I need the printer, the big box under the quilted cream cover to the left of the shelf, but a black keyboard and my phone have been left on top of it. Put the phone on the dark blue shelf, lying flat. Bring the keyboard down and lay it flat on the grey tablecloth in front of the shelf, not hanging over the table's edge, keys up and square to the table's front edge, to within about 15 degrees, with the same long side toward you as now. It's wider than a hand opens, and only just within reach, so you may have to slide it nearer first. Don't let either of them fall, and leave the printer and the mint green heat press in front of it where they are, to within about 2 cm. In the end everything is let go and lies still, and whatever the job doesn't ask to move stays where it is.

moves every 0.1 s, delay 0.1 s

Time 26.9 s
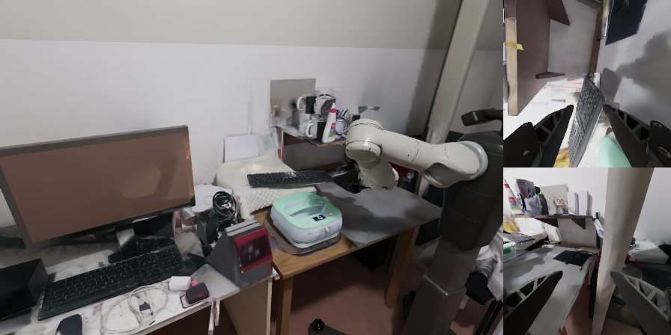C524 R775622555435526571574499567083e783637446 L605637538464537586527592472050e590559443

L439508478493508508500
L438507483495508506500e514470497
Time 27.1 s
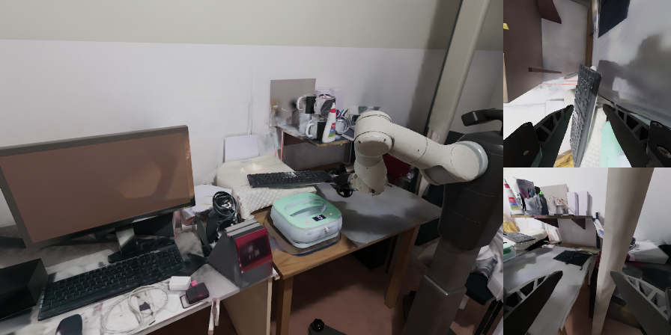C524 R775622555435526571574499567083e783637446 L591640532469540586518591464050e593550437

L437506489497508504500e509484501
L438505492497508503500
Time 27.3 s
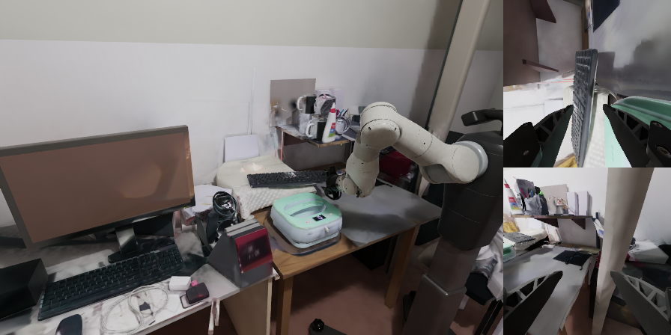C524 R775622555435526571574499567083e783637446 L579642530474542587514591461050e596546437

L441503495498508503500
L444505496498508502500
